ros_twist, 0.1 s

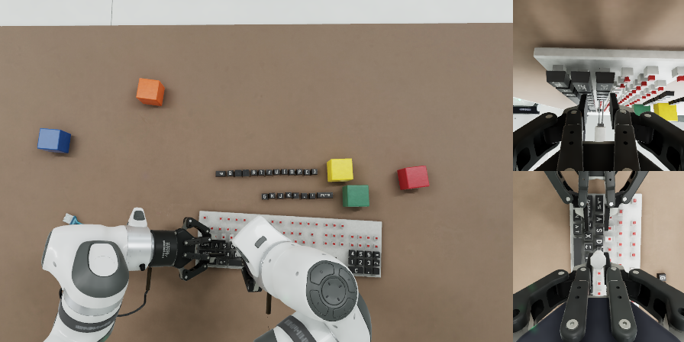R 369 36 103, 3 36 -93, 100 -7 0, 15. L 371 96 40, -6 -82 -57, 100 -6 -2, 28. Camera 457 4 867, 11 0 -99, -1 -100 0

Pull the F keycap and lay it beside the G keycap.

right_twist: {linear: {x: 0.000, y: 0.000, z: 0.000}, angular: {x: 0.00, y: 0.00, z: 0.00}}
right_gripper: {position: 0.000}
left_twist: {linear: {x: 0.000, y: 0.000, z: 0.000}, angular: {x: 0.00, y: 0.00, z: 0.00}}
left_gripper: {position: 0.028}
